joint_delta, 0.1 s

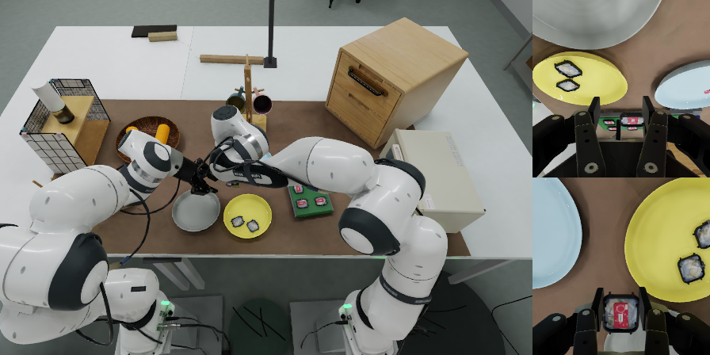R joints 49 17 -3 -103 1 117 135, 411 79 116, -1 -2 -100, -100 -6 1, 37. L joints 2 -17 -19 -150 -61 126 -65, 392 158 118, 1 -65 -76, 100 3 -1, 49. Camera -156 -12 1037, 53 -2 -85, -1 -100 2

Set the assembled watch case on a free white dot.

R466478495461500525376463 L508483512494516481503499
